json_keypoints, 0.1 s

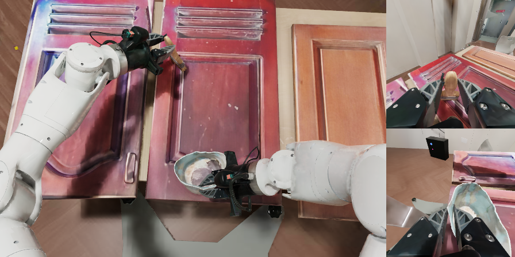R 294 8 126, -14 69 -71, 98 18 -1, 8. L 650 148 177, 61 -64 -47, -70 -71 5, 27. Camera 176 27 1001, 29 3 -96, 11 -99 0
{"right": {"points": [310.8, -75.8, 210.5, 280.5, 5.0, 125.8, 308.3, 10.1, 125.5]}, "left": {"points": [577.2, 225.0, 234.0, 633.6, 131.7, 178.5, 666.8, 165.0, 176.2]}}

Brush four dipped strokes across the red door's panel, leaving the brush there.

{"right": {"points": [310.5, -75.9, 210.5, 282.3, 5.2, 125.8, 306.3, 9.7, 125.6]}, "left": {"points": [576.2, 204.4, 233.2, 641.3, 121.1, 175.6, 655.5, 135.2, 174.8]}}
